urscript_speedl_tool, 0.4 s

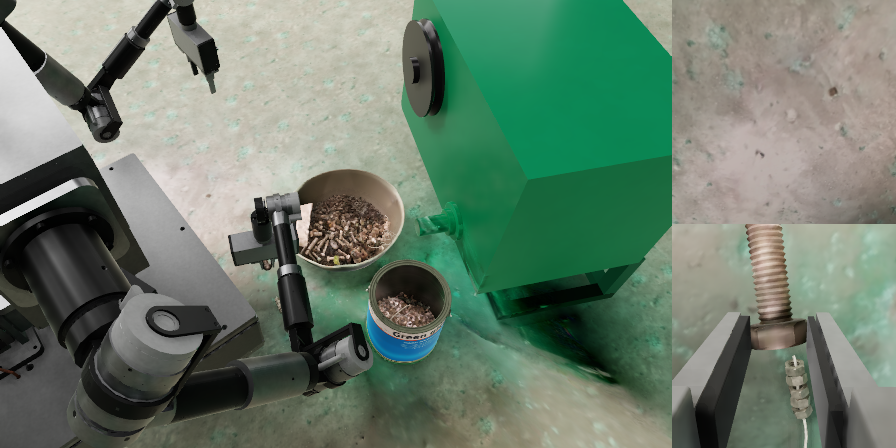R -173 1179 695, -6 99 15, 97 2 25, 18. L -348 962 1128, 1 100 1, 62 0 -79, 82. Camera 1294, 0 82 57, 100 0 0

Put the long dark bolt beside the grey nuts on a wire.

speedl(in_tool([-0.052, 0.013, 0.187, -0.01, 0.08, -0.34]), a=5) # right
rq_move(219) # right
speedl(in_tool([0.000, 0.000, 0.000, 0.00, 0.00, 0.00]), a=5) # left
rq_move(0) # left
